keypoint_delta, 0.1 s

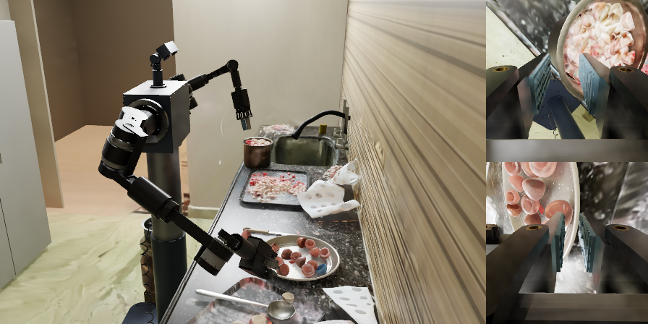R 96 788 1179, 38 68 62, -32 73 -61, 13. L 21 655 2359, 22 95 -24, 63 -32 -70, 26. Camera 857, 0 34 94, 100 0 0

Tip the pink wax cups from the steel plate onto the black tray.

R506512479499484513498493511 L500500500503498496497501503
